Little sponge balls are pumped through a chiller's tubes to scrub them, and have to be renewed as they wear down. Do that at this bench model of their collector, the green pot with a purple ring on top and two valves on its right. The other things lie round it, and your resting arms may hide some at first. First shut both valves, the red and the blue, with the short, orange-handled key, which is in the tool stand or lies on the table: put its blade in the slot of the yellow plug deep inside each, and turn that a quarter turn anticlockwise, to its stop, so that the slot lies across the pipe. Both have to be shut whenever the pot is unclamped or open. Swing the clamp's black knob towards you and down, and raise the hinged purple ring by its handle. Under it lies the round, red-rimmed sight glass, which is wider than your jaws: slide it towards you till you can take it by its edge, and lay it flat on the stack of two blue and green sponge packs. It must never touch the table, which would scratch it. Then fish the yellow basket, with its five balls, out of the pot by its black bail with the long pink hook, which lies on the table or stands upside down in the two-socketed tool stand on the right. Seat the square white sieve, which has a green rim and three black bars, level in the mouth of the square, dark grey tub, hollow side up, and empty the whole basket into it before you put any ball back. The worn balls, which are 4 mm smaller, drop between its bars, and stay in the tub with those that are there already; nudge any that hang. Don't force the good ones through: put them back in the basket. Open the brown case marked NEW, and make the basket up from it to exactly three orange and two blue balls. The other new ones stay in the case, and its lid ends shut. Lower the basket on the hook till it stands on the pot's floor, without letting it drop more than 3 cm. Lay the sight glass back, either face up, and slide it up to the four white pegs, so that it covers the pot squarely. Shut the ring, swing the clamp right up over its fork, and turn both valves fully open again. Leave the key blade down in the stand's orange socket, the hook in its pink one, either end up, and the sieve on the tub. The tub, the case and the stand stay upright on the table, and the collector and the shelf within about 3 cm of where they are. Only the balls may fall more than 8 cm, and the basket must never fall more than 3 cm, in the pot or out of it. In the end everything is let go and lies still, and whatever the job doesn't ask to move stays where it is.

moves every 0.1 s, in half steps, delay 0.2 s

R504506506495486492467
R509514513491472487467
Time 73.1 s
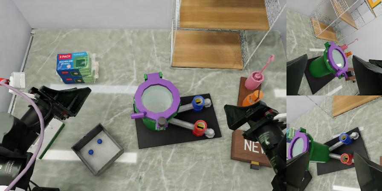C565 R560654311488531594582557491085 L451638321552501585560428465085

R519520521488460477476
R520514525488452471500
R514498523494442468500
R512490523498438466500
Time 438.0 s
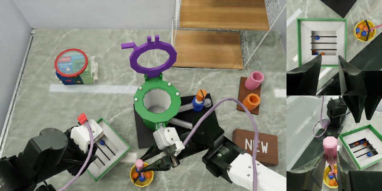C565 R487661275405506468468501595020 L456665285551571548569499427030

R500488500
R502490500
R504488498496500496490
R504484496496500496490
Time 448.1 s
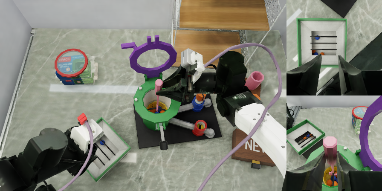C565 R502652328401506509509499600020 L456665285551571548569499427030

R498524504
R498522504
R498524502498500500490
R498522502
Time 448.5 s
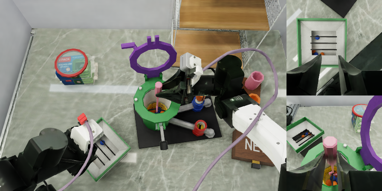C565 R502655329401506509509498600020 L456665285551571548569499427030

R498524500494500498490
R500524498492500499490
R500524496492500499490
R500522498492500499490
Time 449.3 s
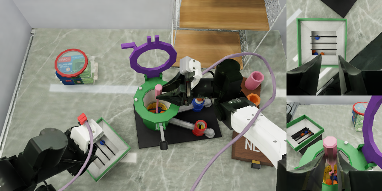C565 R502658328401506509509498600020 L456665285551571548569499427030

R498512500494500498490
R498512500
R498510500
R498506500
R498506500
R500504500
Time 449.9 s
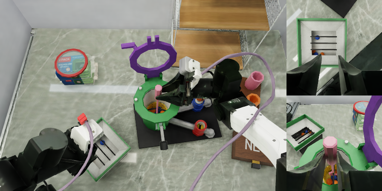C565 R502659328401506509509499600020 L456665285551571548569499427030

R500504500
hold
hold
hold
hold
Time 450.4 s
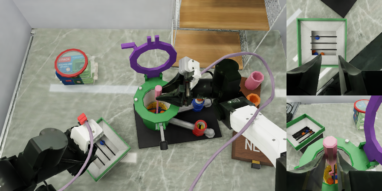C565 R502660328401507509509501600020 L456665285551571548569499427030

R498498494
R497496488
R497496482
R499496478
R499494478
R498480476
R498468476508500503490
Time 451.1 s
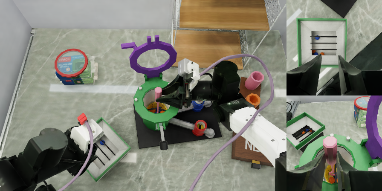C565 R502663327401508510510503599020 L456665285551571548569499427030

R498466474508498503490
R499468478508498503490
R499472484506498504490
R499476488506498504490
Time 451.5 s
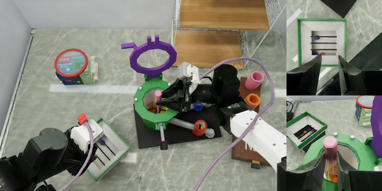C565 R502663325401508510510503599020 L456665285551571548569499427030

R499476488506498504490
R499474490506498504490
R499474490506498504490
R499476490506498504490
R497482492506498504490
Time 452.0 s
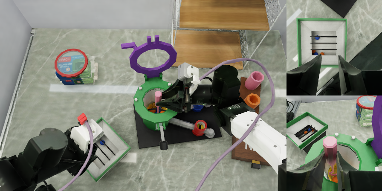C565 R502662325401508510510503599020 L456665285551571548569499427030

R498490496
hold
hold
hold
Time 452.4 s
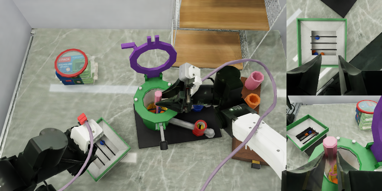C565 R502659323401506510510500600020 L456665285551571548569499427030

hold
hold
R500504500
R500504500
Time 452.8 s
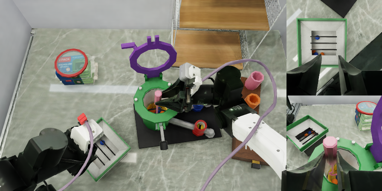C565 R502659323401506510510500600020 L456665285551571548569499427030

R500504500
R500504500
R500504500
R500504502
R500504502
R500504502
hold
R500504502
hold
R500494500496500498490
R500484498
R502474496494500496490
R502462496
R500430498498500498490
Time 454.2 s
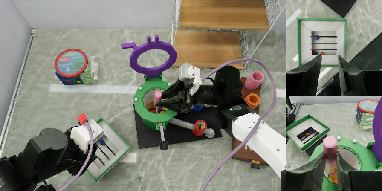C565 R502660323401507509509502600019 L456665285551571548569499427030

R502408496
R502366498506500502490
R502340496508502501490
R514328499506506502490
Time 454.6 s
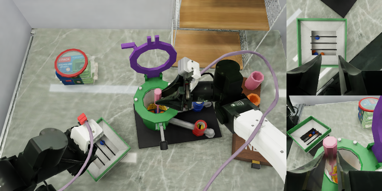C565 R501655324401509509509507599020 L456665285551571548569499427030

R528332502504510500490
R565358516504524500490
R598380532504536500490
R615430537502542500490
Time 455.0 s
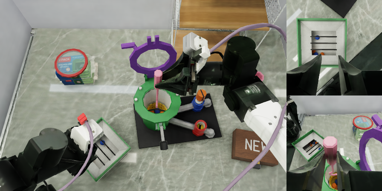C565 R502630325401507510510501599020 L456665285551571548569499427030

R609464535502542500490
R596488528502538500490
R567496518502528500490
R570504522500530500490
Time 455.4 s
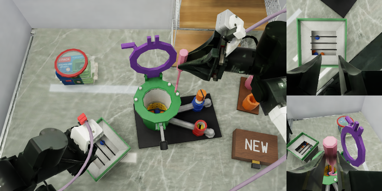C565 R519621332405506530530499596020 L456665285551571548569499427030

R576506525502532500490
R588506530504536500490
R574498523508530499490
R572494523510530499490
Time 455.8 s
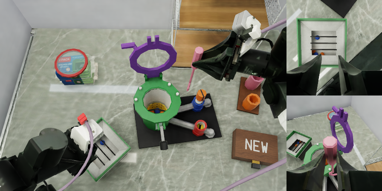C565 R530626336409508542542503591019 L456665285551571548569499427030

R574494525510530499490
R588498530510536499490
R576492525508532499490
R574494523508532499490
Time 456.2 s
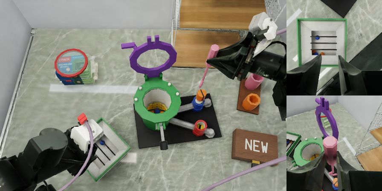C565 R539628340415508551552502586019 L456665285551571548569499427030

R576492525510532499490
R590498530510536499490
R576494525508532499490
R576496527508532499490
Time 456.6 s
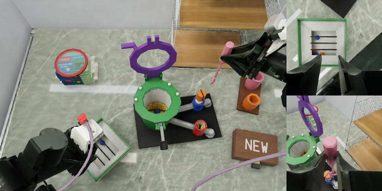C565 R549631344422508562562502578019 L456665285551571548569499427030

R578498529508532499490
R592508534506538500490
R580506531504532500490
R580510535504534500490
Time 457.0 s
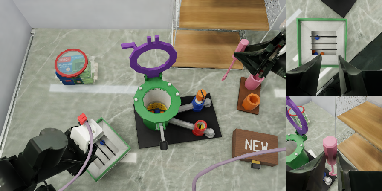C565 R560633347431507572572501569020 L456665285551571548569499427030

R585514537504534500490
R597516540504538500490
R584512533504534500490
R586510534504534500490
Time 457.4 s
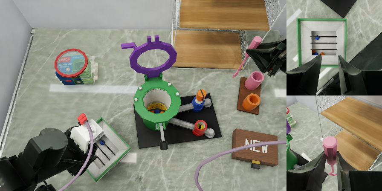C565 R571636352441507581581501559020 L456665285551571548569499427030

R586508532504534498490
R601510538506538498490
R584506531506532498490
R582504531508532497490
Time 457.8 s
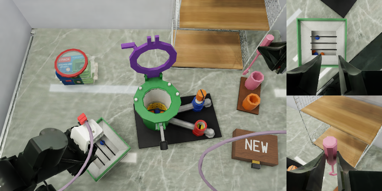C565 R581640356452507588588501548020 L456665285551571548569499427030

R574502527508528497490
R574504527508528497490
R570506524508526499490
R551508515506520500490
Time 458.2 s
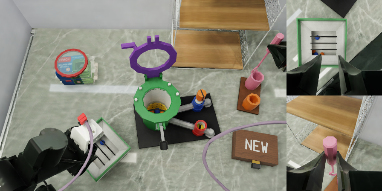C565 R592644360464508593593501536020 L456665285551571548569499427030

R535508508506514500490
R524508502504510498490
R522510503504510500490
R522510503504510500490
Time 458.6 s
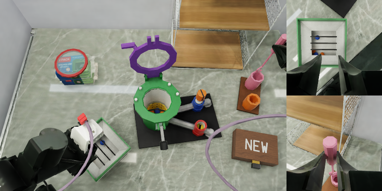C565 R596647362468508595595502532019 L456665285551571548569499427030

R522510503504510498490
R522508503504510498490
R522506503504508498490
R520502503504508498490
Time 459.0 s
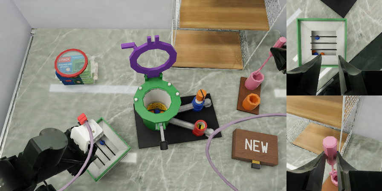C565 R596651362469509595595503531020 L456665285551571548569499427030

R520496503504508498490
R520492501504508498490
R520490501506508498490
R520490501506508498490
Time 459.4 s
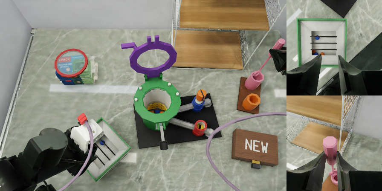C565 R596653362469509595595503531020 L456665285551571548569499427030

R520490501506508498490
R518490501504508498490
R512492501502506500490
R506494500
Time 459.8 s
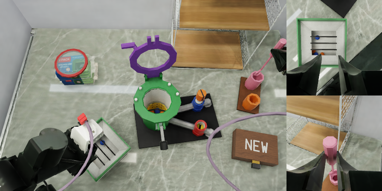C565 R598652362471508595596502529020 L456665285551571548569499427030

R502496500
R500496500
R498496500
R498496500
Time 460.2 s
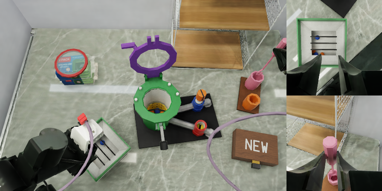C565 R599652362473508596596502527019 L456665285551571548569499427030

R498496500
R498496500
R498496500
R498496500
R498496500
R498496500
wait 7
R502498500502500498490
R506498502504500496490
R506506502504500496490
R506512502504500496490
R506518502506500496490
R506526502506500496490
R506540502
R506552502
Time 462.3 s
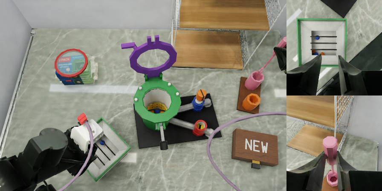C565 R599651362473505596596499527020 L456665285551571548569499427030

R506572502
R504586500494500500490
R506592500490500505490
R508588499488500507490
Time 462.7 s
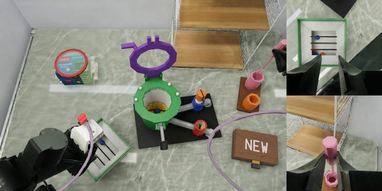C565 R599655362473505596596499527019 L456665285551571548569499427030

R508566499490500505490
R512554503489500509490
R518546507489500511490
R521544509487500515490
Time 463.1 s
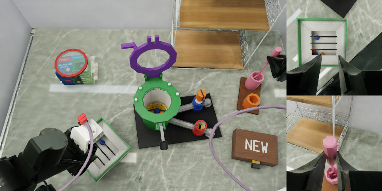C565 R600664363473508596596503527020 L456665285551571548569499427030

R521538513487498515490
R517528511489498515490
R515520511491496513490
R515520511491498513490
